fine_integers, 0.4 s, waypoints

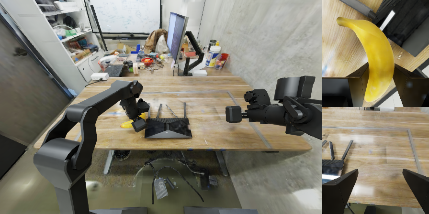R 379 -308 192, 71 3 -71, 5 -100 1, 86. L 415 171 70, 6 3 -100, -83 -55 -7, 33. Camera 84 27 539, 69 1 -72, 0 -100 -1
37851,-30841,19183,-28923,-744,-11948,8572,41545,17052,7004,-27098,14662,-620,3350

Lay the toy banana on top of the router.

37867,-30847,19160,-29013,-881,-11956,8600,40490,5056,7004,-22417,21138,-764,2628
